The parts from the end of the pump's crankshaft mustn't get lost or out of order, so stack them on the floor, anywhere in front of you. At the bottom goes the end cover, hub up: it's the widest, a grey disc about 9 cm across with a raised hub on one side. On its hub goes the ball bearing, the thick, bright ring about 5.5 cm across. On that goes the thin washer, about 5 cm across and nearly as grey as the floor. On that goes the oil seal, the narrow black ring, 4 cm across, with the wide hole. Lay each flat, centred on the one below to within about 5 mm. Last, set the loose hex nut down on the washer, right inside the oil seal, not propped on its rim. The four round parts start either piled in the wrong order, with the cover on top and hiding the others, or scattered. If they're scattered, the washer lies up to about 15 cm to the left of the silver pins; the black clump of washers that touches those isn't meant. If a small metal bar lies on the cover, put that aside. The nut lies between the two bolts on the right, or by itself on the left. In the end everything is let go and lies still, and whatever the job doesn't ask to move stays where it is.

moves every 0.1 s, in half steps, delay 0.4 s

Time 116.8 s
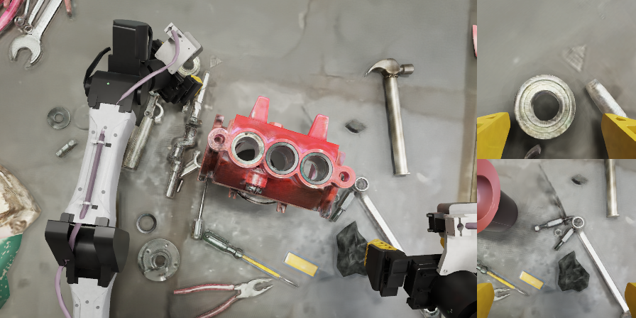C583 R569632233494590543600502509094 L485697318552575542567495426069

L496502498
hold
L500496498
L502496498
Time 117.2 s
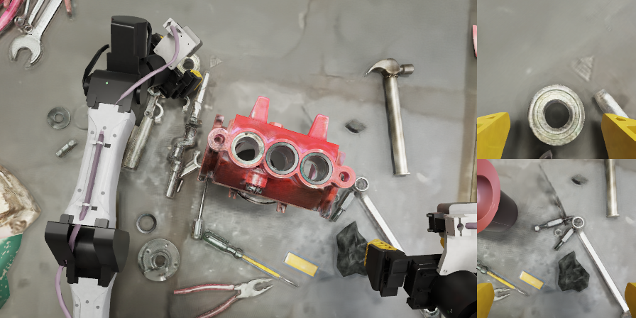C583 R569632233494590543600502509094 L484696320551574545568498426069

L500490500
L500482504
L502482504
L502490506
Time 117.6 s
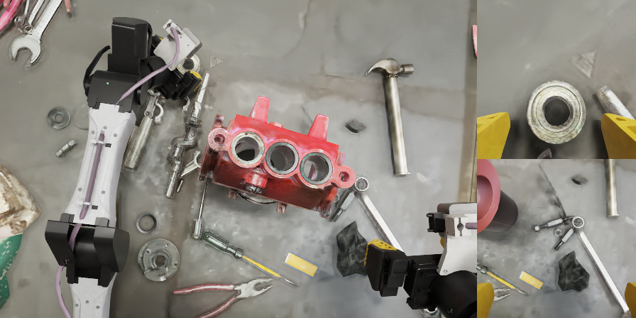C583 R569632233494590543600502509094 L484698319550575544568497427069

L502496508
L502504510
L502516510
L500524506
L502540502
L502548502
